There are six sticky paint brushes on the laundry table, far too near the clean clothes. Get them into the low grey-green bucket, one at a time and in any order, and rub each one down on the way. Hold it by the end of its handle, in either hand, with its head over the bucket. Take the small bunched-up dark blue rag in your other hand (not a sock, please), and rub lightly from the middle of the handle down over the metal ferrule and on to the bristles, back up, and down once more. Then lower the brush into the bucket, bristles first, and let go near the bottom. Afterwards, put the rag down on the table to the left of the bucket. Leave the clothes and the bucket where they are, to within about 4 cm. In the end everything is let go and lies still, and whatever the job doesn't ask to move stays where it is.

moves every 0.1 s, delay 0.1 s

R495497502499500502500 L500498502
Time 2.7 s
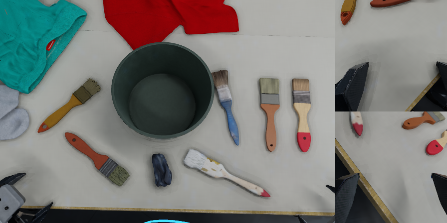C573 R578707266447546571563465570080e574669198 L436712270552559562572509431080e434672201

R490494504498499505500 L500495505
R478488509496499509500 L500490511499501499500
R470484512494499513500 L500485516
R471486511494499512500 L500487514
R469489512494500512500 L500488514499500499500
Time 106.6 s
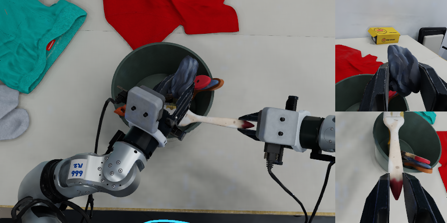C573 R532663295423557528512470595014e583646240 L509649307553507584583480449030e450671265

R495489521501507493490 L509496495
R497490517501507495490 L507497496499501502490
R497487516501507495490 L506497497
R497487512502504497490 L511502497
R501493508501503499490 L512508499
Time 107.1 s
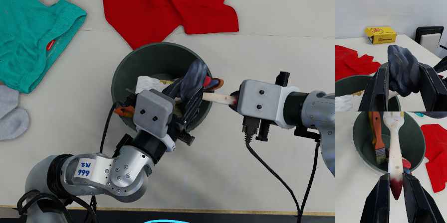C573 R529658303432565534515467593014e579643250 L512647304555508583583480447030e453669267

R502497504 L511509501
R500495503 L507507502
R499494503 L506507503
R499493503 L505507503
R500494503 L505507503
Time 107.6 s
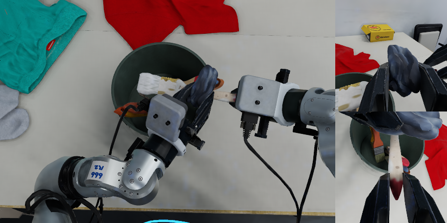C573 R529658304433566534516468593014e578642251 L516650304555509583583480447030e457671267

R500495502 L505504502
R499496501 L505505503
R499497501 L505506503
L503504502
L502502501
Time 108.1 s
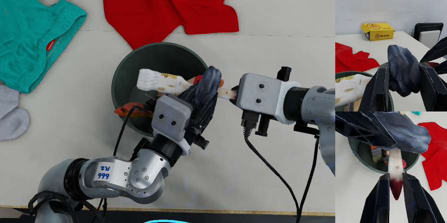C573 R529657305433565536517467593014e578642252 L518653304555509583583480447030e458673266

hold
hold
hold
hold
L501502502
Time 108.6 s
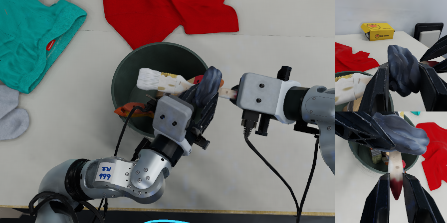C573 R529657305433565536517467593014e578642252 L518653304555509583583481447030e458673266

L502503502
L501502501
L501502500
L501502500
L500502500
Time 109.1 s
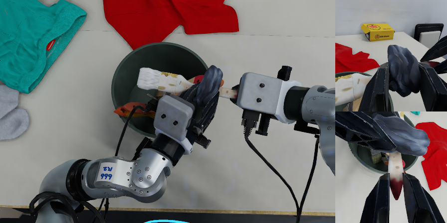C573 R529657305433565536517466593014e578642252 L519653305555508583583480448030e457674266

L500502500
L500502500
hold
L496503501
R500500500501499502490 L491504503
R500499500501499503490 L480506505
R499497500502499503490 L472506507
R499495500502499503490 L466507508
R499495500502499503490 L464509508
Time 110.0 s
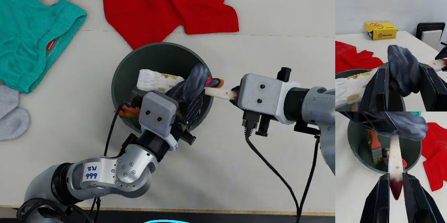C573 R529658305432564535517467593014e578643251 L512656307555509583583481447030e451674262

R500495500502499503490 L475506505
R501496500502499503490 L474508507
R500497500501499503490 L472511508
R499498500 L475511508
R500499500500499502490 L478509508
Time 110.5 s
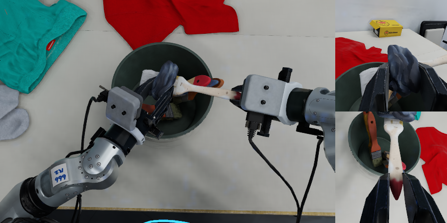C573 R529657305429561535517466593014e579644251 L499661310556509583582480447030e440675254

R500500500500499502490 L478510508
R500500500500499503490 L478511508
R500500500501499503490 L485506506
R499500500501499503490 L497501502
L505498500
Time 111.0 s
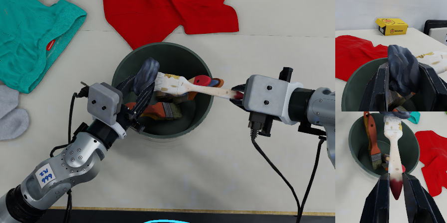C573 R529657305426558535517466592014e579645250 L492665313555509583582480447030e436675249

R500500500500499503490 L517495496
R500501499499499503490 L526493492
R499501499499498503490 L535490487
R499501498500498503490 L538490486
R498501498 L528495488
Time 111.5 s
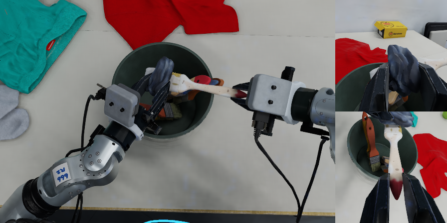C573 R529656305424555536518466592014e579645250 L501661312553507584584480449030e442676254

R498501498 L527496489
R498500498500498502490 L531493489
R498501498 L528495489499503501490
R499501499500499502490 L522497491
R499500499500499503490 L523495492
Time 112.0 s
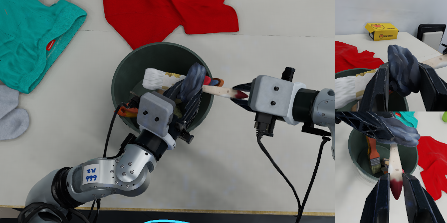C573 R529656305423553535518466592014e579646249 L513657307554507584583480448030e452677261

R499499499500498503490 L523494492
R499499500500498503490 L515498494
R499500500500499503490 L503503498
R499500499501499503490 L496505499
R500499499501499503490 L485509502
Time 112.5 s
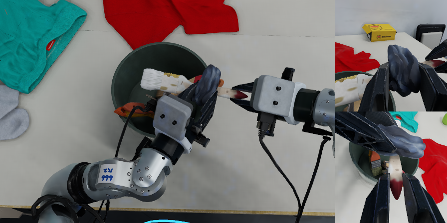C573 R529657305420550533518467593014e580647249 L518655306554508584583481448030e457676264

R500497500502499503490 L476512506
R500496500502499503490 L469516509
R499495500502498504490 L466518510
R499495500502498503490 L475514508
L476512508
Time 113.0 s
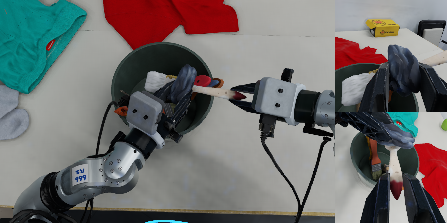C573 R528656304417546532517466592014e580649248 L507662309555509583582480447030e446677257

R503503501499501501490 L473514510
R502504501 L476512509
R502503501499501502490 L480508509
R501502501499500502490 L480509509
R501502500499499503490 L481509508
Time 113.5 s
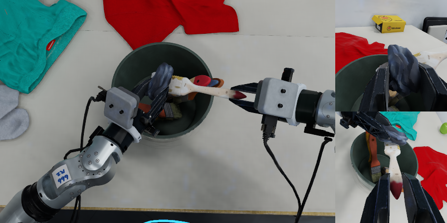C573 R528655305416544532517466592014e580649248 L498669313556510582582480447030e439678250

L487503506
R498503502499500501490 L492497502
R495506505497501498490 L492494501
R490514512492503494490 L490487499
R487523518487505489490 L488482496
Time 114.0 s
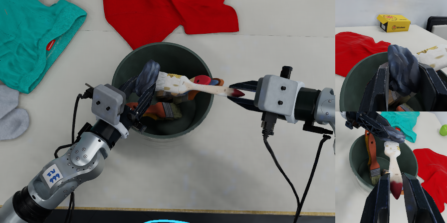C573 R527655306415543531518467593014e578650250 L492671315555510583583481448030e436677247

R486532523482507486490 L487477494
R487537524480508484490 L486475494
R495529517486507488490 L491482496
R498528515488507488490 L495489498
R496524515489506489490 L499494499
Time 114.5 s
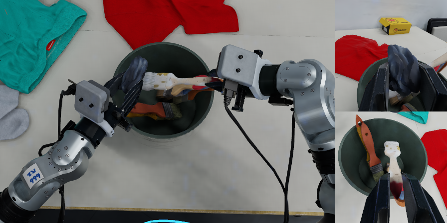C573 R520664314425560526520483597014e569646262 L487664314555510583583481447030e432673246

R492522515489505489490 L499495499
R500518511492505492490 L499495499
R502515508493504493490 L499495499
R500513507494503493490 L500496499
R497511507494502493490 L500497499
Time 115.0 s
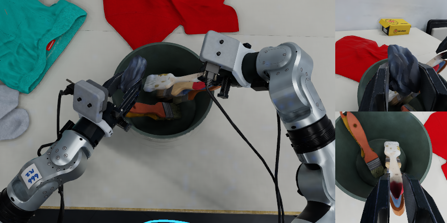C573 R517671319432570521524493597014e561644268 L487663314555509583583481447030e432673246

R499511507495502493490
R501510506496502494490
R501509505497502494490
R500508505497502495490
R499508505497502494490
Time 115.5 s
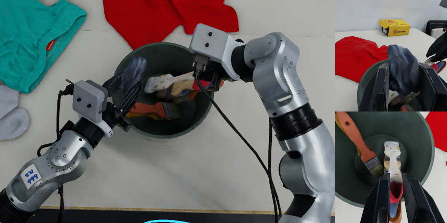C573 R515674321437575518526499597014e554643270 L487663313555509583583481447030e432673246

R501506504498501495490
R503504502499501496490
R504502500
R502502499
R502502500
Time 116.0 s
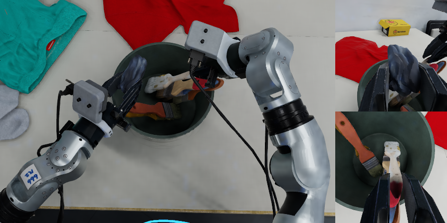C573 R515675323438577517527500596014e551642272 L487663313555509583583481447030e432672246

R503502500
R503501500
hold
hold
hold
